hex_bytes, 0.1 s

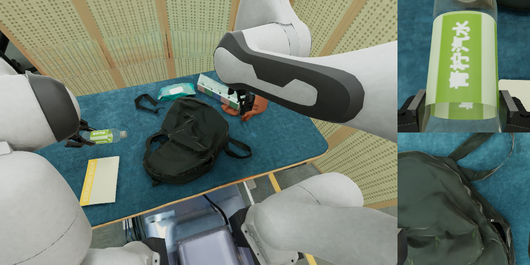R 123 478 404, 0 100 0, 29 0 -96, 85. L -455 677 385, 61 79 10, 16 0 -99, 48. Camera 808, 0 86 51, 100 0 0

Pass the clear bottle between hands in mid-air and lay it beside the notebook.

8008008008008008000006FD7CA8487F680E807E83
